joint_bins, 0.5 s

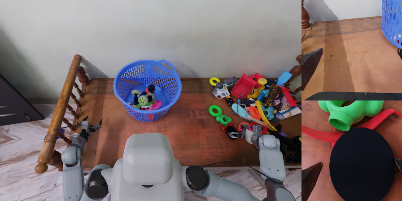R joints -152 20 104 82 65 -33 -46, 353 -635 26, 55 22 -80, 14 -98 -17, 101. L joints 97 -64 -73 -133 -37 36 26, 422 354 150, 94 -21 -27, -21 -98 0, 101. Camera -100 9 1152, 55 -3 -84, -2 -100 3

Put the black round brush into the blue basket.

128 126 125 127 129 130 129 130 128 128 128 128 128 128 128 255
